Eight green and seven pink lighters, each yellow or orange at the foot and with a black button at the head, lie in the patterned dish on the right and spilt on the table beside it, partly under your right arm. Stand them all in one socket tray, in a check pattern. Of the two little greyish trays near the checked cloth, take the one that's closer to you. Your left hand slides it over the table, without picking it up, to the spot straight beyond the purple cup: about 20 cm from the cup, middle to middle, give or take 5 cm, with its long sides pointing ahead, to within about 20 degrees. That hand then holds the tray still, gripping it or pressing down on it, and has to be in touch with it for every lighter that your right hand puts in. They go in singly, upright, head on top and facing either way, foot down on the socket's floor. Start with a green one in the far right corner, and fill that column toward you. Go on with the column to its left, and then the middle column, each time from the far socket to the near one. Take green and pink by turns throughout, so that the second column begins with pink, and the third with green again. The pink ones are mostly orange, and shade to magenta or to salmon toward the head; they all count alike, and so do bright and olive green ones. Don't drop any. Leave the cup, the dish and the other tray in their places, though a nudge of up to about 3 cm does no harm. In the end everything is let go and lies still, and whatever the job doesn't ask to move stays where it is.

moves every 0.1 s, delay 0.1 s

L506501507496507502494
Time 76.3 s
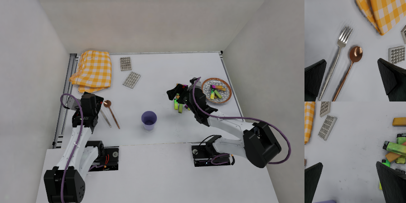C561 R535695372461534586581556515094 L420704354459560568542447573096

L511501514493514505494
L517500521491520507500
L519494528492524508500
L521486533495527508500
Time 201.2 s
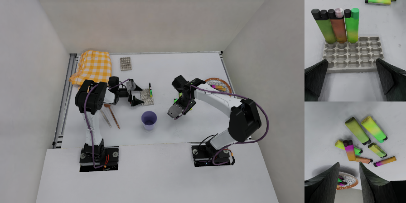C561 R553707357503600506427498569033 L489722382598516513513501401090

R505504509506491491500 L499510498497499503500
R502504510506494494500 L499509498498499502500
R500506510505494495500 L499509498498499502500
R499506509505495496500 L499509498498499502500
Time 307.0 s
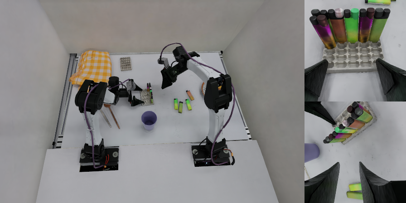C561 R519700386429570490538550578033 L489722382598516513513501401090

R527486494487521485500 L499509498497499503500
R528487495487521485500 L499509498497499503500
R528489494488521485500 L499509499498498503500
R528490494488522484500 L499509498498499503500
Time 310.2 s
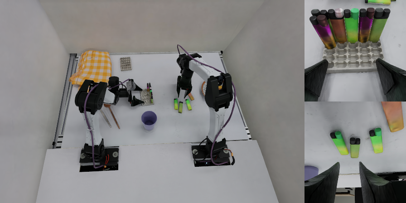C561 R549712375494598483598503483033 L489722382598516513513501401090

R506504499498502498500 L499509498498498503500
R502502500 L499509499498498503500
L499509498497499503500
L499510498497498503500
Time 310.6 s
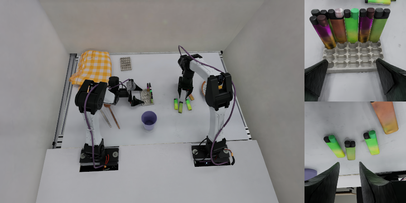C561 R551714375495598481598501481033 L489722382598516513513501401090

R499498499 L499509498497498503500
R499498499 L499509499498498503500
R499498499 L499509498497498503500
R499498499 L499510498497499503500
R499498499 L499510498497499503500
R499498499 L499509498497499503500
R499498500 L499509498498498503500
R499498500 L499509499498498503500
R499498500 L499509499498498503500
R499498500 L499509498497499503500
L499510498497498503500
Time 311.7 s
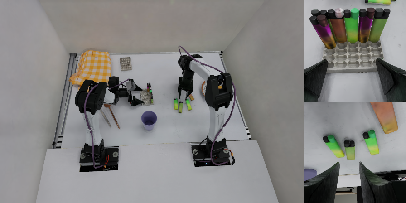C561 R551714374496598481598500480033 L489722382598516513513501401090

R499499501 L499509498497499503500
R499499501 L499509499498499503500
R499499501 L499509498497498503500
R499499501 L499509499498498503500
R499509502502499500500 L499509499498499503500
R498517502 L499509498497499503500
R498518502 L499509498497498503500
R499522501 L499509499498498503500
R499522501 L499509498498499503500
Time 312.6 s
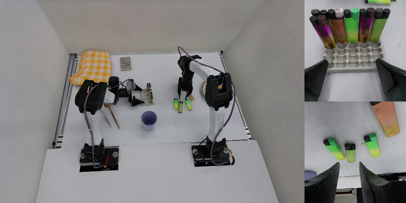C561 R551716375495598482598501481033 L489722382598516513513501401090

R500524500500499500500 L499509498497498503500
R500523499 L499509498497498503500
R500522499 L499509499498498503500
R500520499 L499509498497499503500
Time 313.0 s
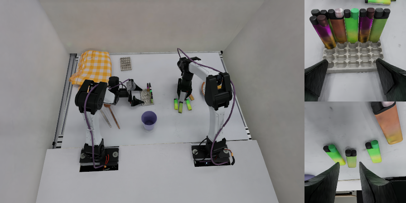C561 R551719375495598483598501481033 L489722382598516513513501401090

R501520498 L499509498497499503500
R501518497 L499509498497498503500
R501517498 L499509499498498503500
R501517498 L499509499498498503500
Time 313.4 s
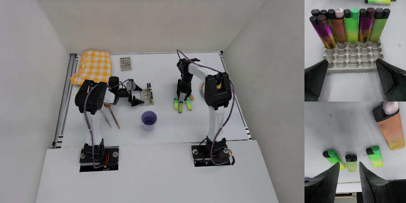C561 R550722375495598483598502481033 L489722382598516513513501401090

R501515498 L499509498497499503500
R501514497 L499509498497498503500
R501512496 L499509498497498503500
R501511496 L499509499498498503500
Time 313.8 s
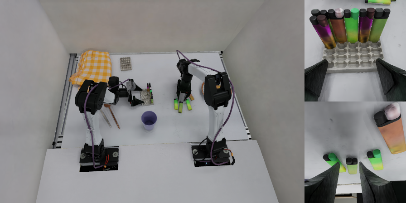C561 R550723376495598483598502481033 L489722382598516513513501401090

R502511496 L499509498497498503500
R502511496 L499509498497499503500
R501509496 L499510498497499503500
R501506498 L499509498497498503500
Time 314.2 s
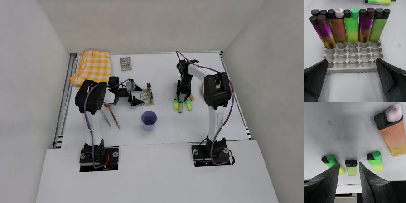C561 R551725375495598482598501481033 L489722382598516513513501401090

R500502500 L499509499498498503500
L499509499498499503500
L499509498497498503500
L499509498497499503500
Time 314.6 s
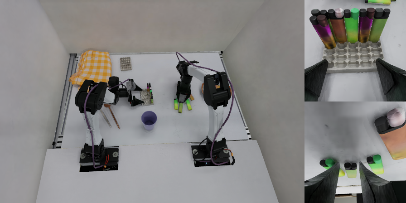C561 R551726375495598482598501481033 L489722382598516513513501401090

L499509499498498503500
R500500500 L499509499498498503500
R500501500 L499509498498499503500
L499509498497499503500
L499509498497498503500
R500501500500500500475 L499509498498498503500
R500501500500500500475 L499509498498499503500
R500501500500500500480 L499509498497499503500
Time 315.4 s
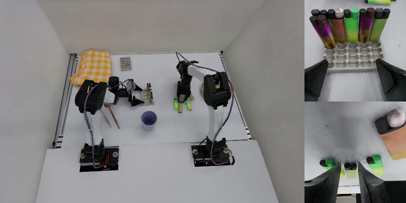C561 R551726375495598482598501481025 L489722382598516513513501401090

R500501500500500500487 L499509498497498503500
R500500500500500500487 L499509499498498503500
R500500500500500500487 L499509499498499503500
R500495500 L499509498497498503500
R500490500 L499509498497499503500
R500477500 L499509499498498503500
R500464500 L499509498498498503500
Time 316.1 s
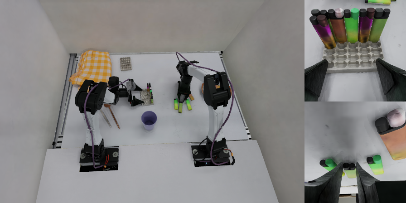C561 R551726375495598482598501481022 L489722382598516513513501401090

R500453501 L499509499498498503500
R500447502 L499509498497498503500
R500456499 L499510498497498503500
R501465497 L499510498497499503500
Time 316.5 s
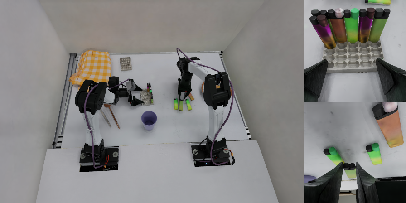C561 R550719376496598481598501481022 L489722382598516513513501401090

R501473496 L499510498497499503500
R500476499503500501490 L499510498497498503500
R500476501504501501490 L499509499498498503500
R499477502505501502490 L499509498498499503500
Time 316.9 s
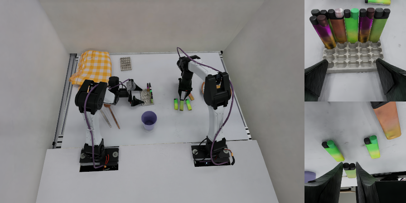C561 R551717374497598478598499481022 L489722382598516513513501401090

R499478503505501502490 L499509498497499503500
R499485503504500501490 L499509498497498503500
R499494502 L499509499498498503500
R500502500 L499509499498499503500
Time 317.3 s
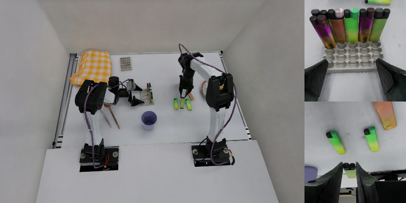C561 R551710375495599484598502481022 L489722382598516513513501401090

R500505499 L499509498497498503500
R500506499 L499509498497499503500
R500506500 L499509498498499503500
R500506500 L499509498498498503500
R500506500 L499509499498498503500
R500505500 L499509499498498503500
R500505500 L499509498497499503500
R500505500 L499510498497499503500
R500504500 L499509498497498503500
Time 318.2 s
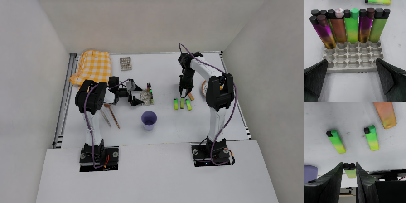C561 R551710375495598483598502482022 L489722382598516513513501401090

R500503500 L499509498498498503500
L499509499498498503500
L499509498497499503500
L499510498497498503500
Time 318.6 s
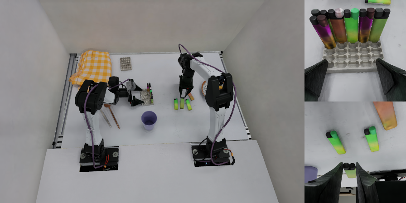C561 R551711375495598483598502482022 L489722382598516513513501401090

L499509498497498503500
L499509498498499503500
L499509498497499503500
L499509498497498503500
R495492500502495505490 L499509499498498503500
R489483501505490511490 L499509499498499503500
R483475503508485516490 L499509498497499503500
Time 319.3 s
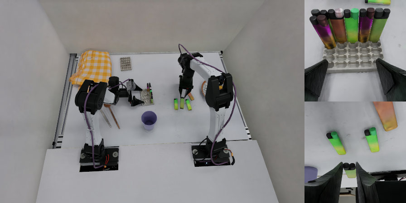C561 R550711375495598483599502483022 L489722382598516513513501401090

R479467504511482519490 L499509498497498503500
R476459505513481521490 L499509499498498503500
R475455507515480523490 L499509499498498503500
R474454508516479523490 L499509498497499503500
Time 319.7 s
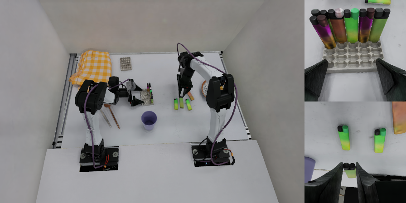C561 R547707375485598485599515498022 L489722382598516513513501401090

R473454510517479523490 L499509498497499503500
R472454511519479523490 L499509498497498503500
R470454510519479523490 L499509499498498503500
R469454510520479523490 L499509499498499503500
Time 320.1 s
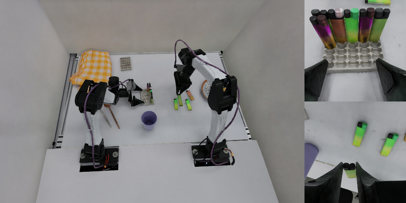C561 R541700376470595490593531517022 L489722382598516513513501401090

R468454511521479524490 L499509498497499503500
R467455511521478524490 L499509498497498503500
R467456511522478524490 L499509499498498503500
R466456512523478523490 L499509499498498503500
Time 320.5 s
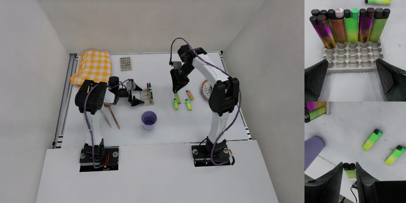C561 R535694376457590493582542537022 L489722382598516513513501401090

R464457512523479523490 L499509498497498503500
R463457512524479523490 L499509498497499503500
R463457512524479524490 L499510498497498503500
R463457512525479524490 L499509498497498503500
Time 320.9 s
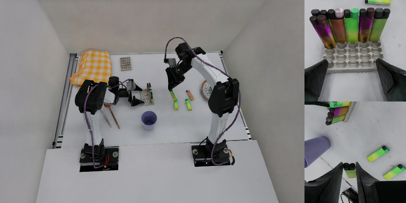C561 R527691378445583495567548557022 L489722382598516513513501401090

R463457512525479524490 L499509498498498503500
R462457511526479524490 L499509498497499503500
R462457510526479524490 L499510498497499503500
R462457510526479524490 L499510498497498503500
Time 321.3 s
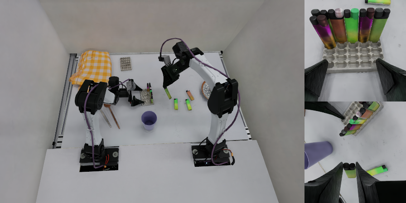C561 R519688380434575495548547574021 L489722382598516513513501401090

R463458509526479524490 L499509499498498503500
R464459508526479524490 L499509498498499503500
R464460508526479524490 L499509498497498503500
R464462507526479524490 L499509498497498503500
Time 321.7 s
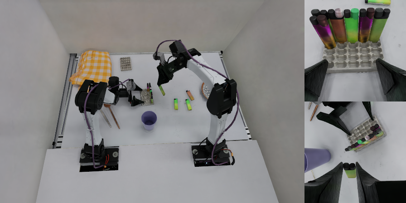C561 R510684382424564495528539588021 L489722382598516513513501401090

R464464506525479523490 L499509498498499503500
R464467505525479523490 L499509498497499503500
R465471505524479522490 L499509498497499503500
R465474505524479522490 L499509499498498503500
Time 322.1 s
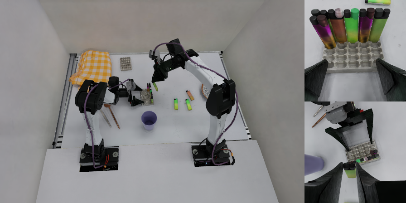C561 R501678384415553493507524597021 L489722382598516513513501401090

R465478506523479522490 L499509499498498503500
R469491505518484516490 L499509499498499503500
R473502503513488511490 L499509498497498503500
R481511501509492508490 L499509498497499503500
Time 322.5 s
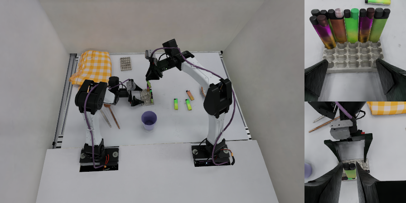C561 R493677385411543488490508599021 L489722382598516513513501401090

R488519501506494507490 L499509499498498503500
R494524502504496507490 L499509499498498503500
R496524504504496507490 L499509499498499503500
R497521505505496507490 L499509498497499503500
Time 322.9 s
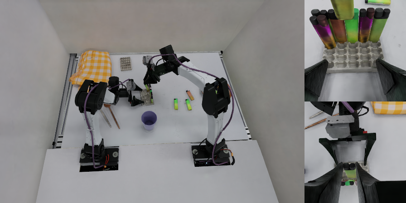C561 R491687384411543486488506599021 L489722382598516513513501401090

R497517507505496508490 L499509498497499503500
R498508507505497508490 L499509499498498503500
R500504507505497508490 L499509499498498503500
R501501507505497507490 L499509499498498503500
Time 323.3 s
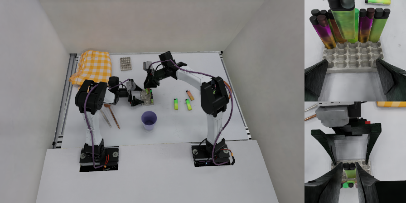C561 R491695383411543486487506599021 L489722382598516513513501401090

R502501507504497507490 L499509498497499503500
R502501506504497507490 L499509498497499503500
R503501506503497507490 L499509498497498503500
R503501506503497506490 L499509499498498503500
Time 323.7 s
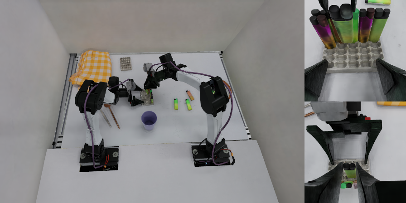C561 R491698384411542486486504599021 L489722382598516513513501401090

R502500506503497506490 L499509499498498503500
R501498505502497506490 L499509498497498503500
R502498504502497506490 L499510498497499503500
R502497504502497506490 L499510498497499503500
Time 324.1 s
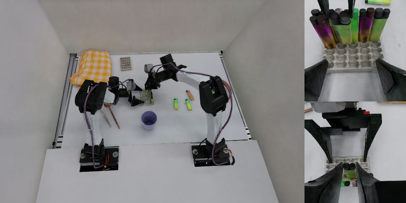C561 R492701385410542486486503599021 L489722382598516513513501401090

R501496504502497506490 L499509498497498503500
R500494504502497506490 L499509499498498503500
R500493503502497506490 L499509499498499503500
R500493503502497506490 L499509498497499503500
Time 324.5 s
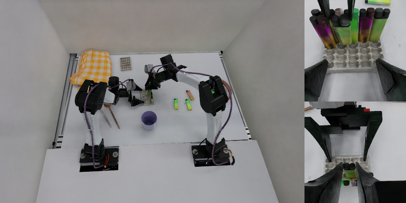C561 R492702385411542486486503599021 L489722382598516513513501401090

R500492503502497506490 L499509498497499503500
R500493503502498506490 L499509498498498503500
R500495502501499504490 L499509499498498503500
R499497500 L499509499498498503500
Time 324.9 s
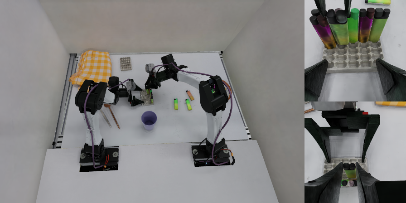C561 R493700386409539485484501599021 L489722382598516513513501401090

R499498499 L499509498497499503500
L499510498497499503500
L499509498497498503500
L499509499498498503500
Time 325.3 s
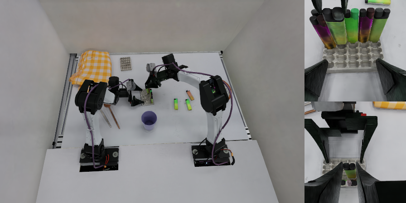C561 R493700386408537485484500599021 L489722382598516513513501401090

L499509498498498503500
L499509498497498503500
L499510498497499503500
L499510498497498503500
R501502499 L499509498497498503500
R502504499 L499509498498498503500
R503506499 L499510498497498503500
R503505500 L499510498497498503500
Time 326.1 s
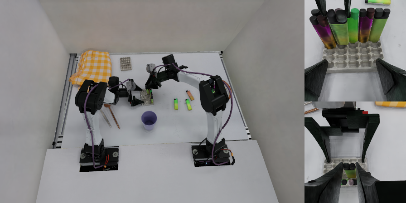C561 R493701386409537485484502599021 L489722382598516513513501401090

R502504501 L499510498497499503500
R501503503 L499510498497499503500
R501503504 L499510498497499503500
R500503504 L499509498498498503500
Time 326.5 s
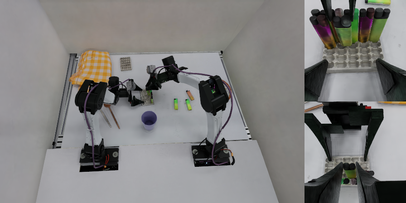C561 R493703385409538484484502599021 L489722382598516513513501401090

R500504503 L499509499498498503500
R500505503 L499509499498498503500
R499505503 L499509498497498503500
R499506503 L499510498497498503500
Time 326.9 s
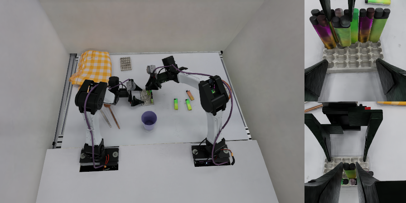C561 R493703385408537485484502599021 L489722382598516513513501401090

R499506503 L499510498497499503500
R499506503 L499510498497498503500
R499506503 L499510498497498503500
R499506503 L499509498497498503500
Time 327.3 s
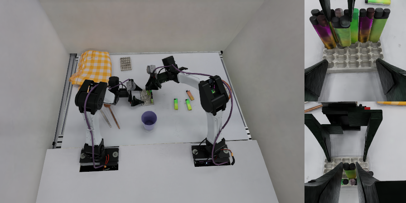C561 R493703385408537485484502599021 L489722382598516513513501401090

R499506503 L499510498497498503500
R500506502 L499510498497498503500
R500505501 L499510498497499503500
R501505501 L499510498497499503500
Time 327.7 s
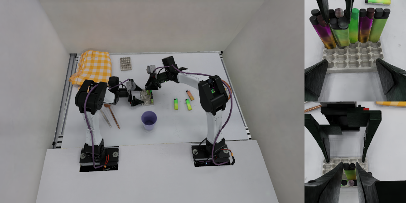C561 R493703386408536485484501599021 L489722382598516513513501401090

R501505501 L499510498497498503500
R501505500 L499509499498498503500
R502498499501500502490 L499509498498499503500
R504491498502499505490 L499509498497498503500
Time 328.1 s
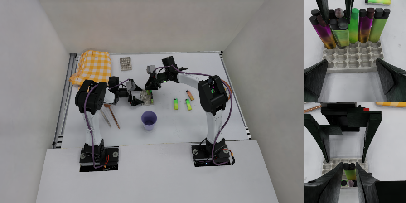C561 R493703386408536485484500599021 L489722382598516513513501401090

R500483500501499505490 L499509498497498503500
R498474501 L499509498498499503500
R496461501 L499509498497499503500
R493448500 L499509498497498503500
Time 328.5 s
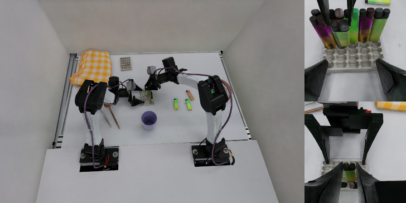C561 R492703385407533484482499598021 L489722382598516513513501401090

R493448500 L499509499498498503500
R494452498 L499509499498499503500
R498468496 L499509498497499503500
R501476497 L499509498497499503500
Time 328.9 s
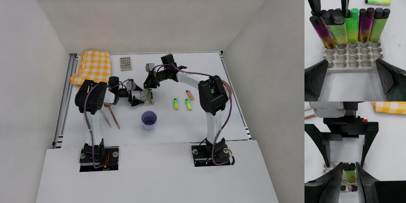C561 R491699386407534483482500598021 L489722382598516513513501401090

R500476499502500503490 L499509498498498503500
R502481499502500503490 L499509499498498503500
R503484499502500503490 L499509499498498503500
R503487500502500503490 L499509498497499503500
R503486500503501503490 L499510498497499503500
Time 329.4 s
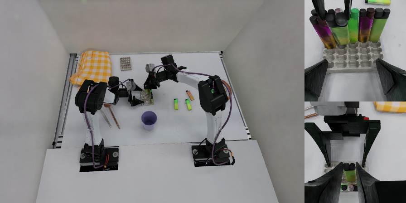C561 R491700385408534483482501598021 L489722382598516513513501401090

R503485502503501503490 L499509498497498503500
R504486503503501503490 L499509499498498503500
R504485505503500503490 L499509499498498503500
R504485505503500503490 L499509498497499503500
